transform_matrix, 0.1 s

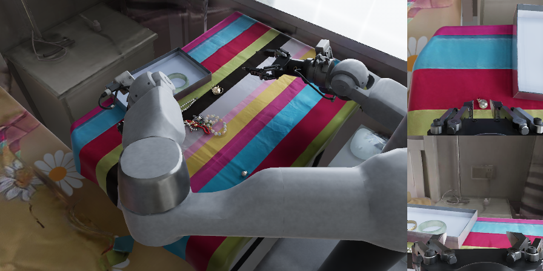R 544 -202 112, 96 15 -24, 16 -99 0, 88. L 680 202 24, 50 -1 -86, -2 -100 0, 24. Camera 79 547 841, 41 -46 -79, -75 -66 0
right matrix: 0.238 0.159 0.958 0.544 0.039 -0.987 0.154 -0.202 0.971 0.001 -0.241 0.112; gripper: 0.088
left matrix: 0.863 -0.017 0.505 0.680 -0.015 -1.000 -0.008 0.202 0.505 0.000 -0.863 0.024; gripper: 0.024

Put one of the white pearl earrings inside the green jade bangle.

left matrix: 0.865 0.000 0.501 0.682 0.000 -1.000 -0.001 0.199 0.501 0.001 -0.865 0.011; gripper: 0.025
